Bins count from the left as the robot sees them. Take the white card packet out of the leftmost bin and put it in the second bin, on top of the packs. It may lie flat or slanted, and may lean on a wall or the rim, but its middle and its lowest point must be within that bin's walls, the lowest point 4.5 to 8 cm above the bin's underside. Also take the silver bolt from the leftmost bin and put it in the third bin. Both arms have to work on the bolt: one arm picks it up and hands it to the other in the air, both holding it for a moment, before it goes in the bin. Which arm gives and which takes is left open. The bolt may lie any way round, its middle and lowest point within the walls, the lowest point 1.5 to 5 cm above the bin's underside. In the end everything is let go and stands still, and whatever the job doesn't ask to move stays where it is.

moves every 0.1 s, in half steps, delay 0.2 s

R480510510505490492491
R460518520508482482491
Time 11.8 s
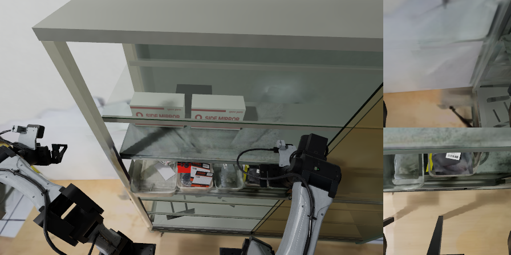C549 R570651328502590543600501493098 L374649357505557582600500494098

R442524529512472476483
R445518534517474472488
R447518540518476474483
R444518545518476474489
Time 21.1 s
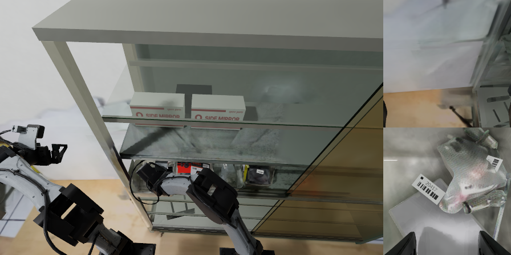C549 R467715372499565576600498502050 L374650357505557582600500494098

R502526506491502505500
R504528505493502505500
R505530502493502505500
R503526501496500501500
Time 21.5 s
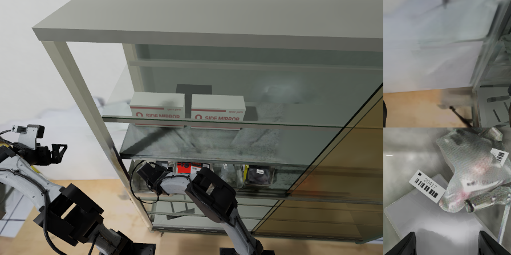C549 R467717373499566575600499502050 L374650357505557582600500494098

R501520497497498499500
R503520497
R506520498
R508520499
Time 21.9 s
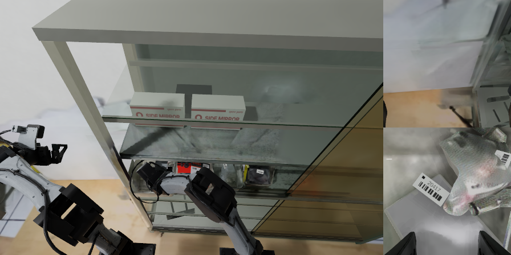C549 R466717373498566575600501502050 L374650357505557582600500494098

R508522499
R508520499
R508520499
R509520496494500496500
R509520496494500496500
R509520496494500496500
R510520498494500496500
R509520496494500496500
R509520496495500498500
R507520497495500498500
R506524493493504494500
R503528490491506493500
R499526485486512492500
R498526479484514493500
R498526473483516494500
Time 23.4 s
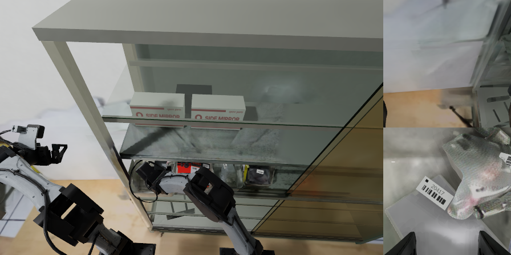C549 R465717374499566575600502500050 L374650357505557582600500494098

R504526471482518492500
R504526471480520493500
R506528470478520493500
R507528469478518493500
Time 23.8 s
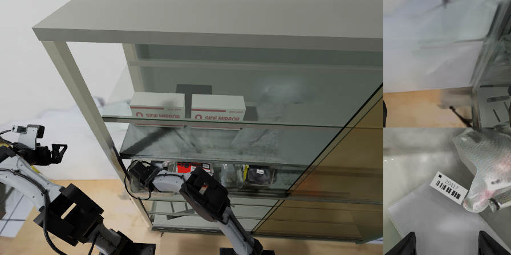C549 R462717373503569573600502494050 L374650357505557582600500494098

R512528470479514495500
R510486477495508498500
R506442483510502503500
R505434485515496501500
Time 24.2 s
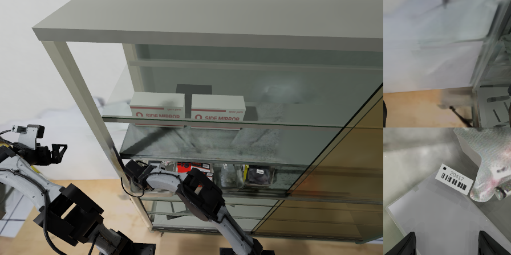C549 R460718372509573568599502485050 L374650357505557582600500494098

R508428488520490501500
R509438501518484502520
R511454511512478504520
R507466512510474503528
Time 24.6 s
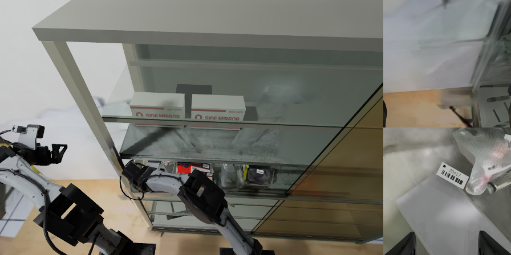C549 R460713369507570571599502489055 L374650357505557582600500494098

R502472512506470504518
R499472513505472507519
R496470512505474507510
R493474509505482507505
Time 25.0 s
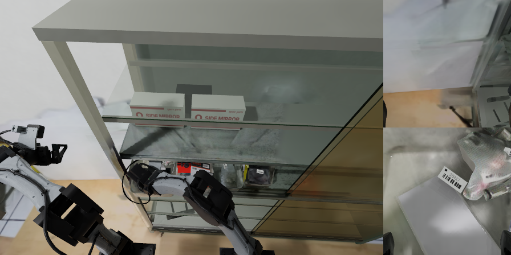C549 R461712369499568573600500501089 L374650357505557582600500494098

R493482505501488504500
R496490501499492503500
R502496499
R503494501
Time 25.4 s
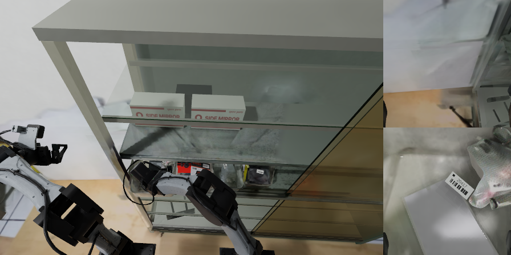C549 R460712370493567574600500509096 L374650357505557582600500494098

R503494501
R504494500
R504496500
R504494500
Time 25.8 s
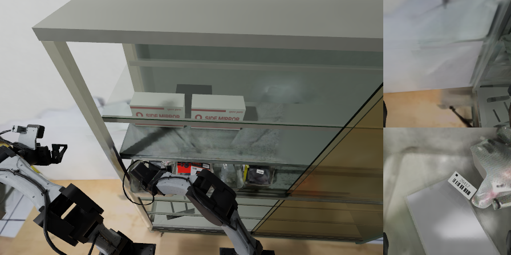C549 R460712369492567573599500510096 L374650357505557582600500494098

R504494500
R504494500
R504494500
R506494500
R507494502
R505492502
R503486503
R501486504
R503486503
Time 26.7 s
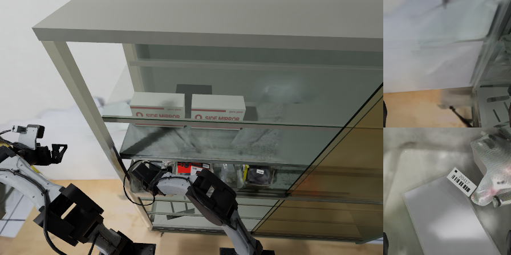C549 R460713369492568573599500511096 L374650357505557582600500494098

R503482507505502502500
R504478511508504503500
R508486516510504503500
R512494519509504501500
R513500518509506501500
R515504518508506499500
R507512512504504499500
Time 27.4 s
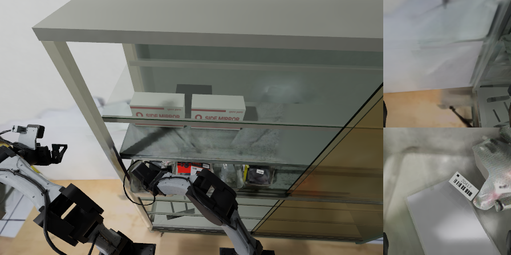C549 R460712370491567574599501511096 L374650357505557582600500494098

R500522506497502499500
R501532508
R500542511496504500500
R505550509493504498496
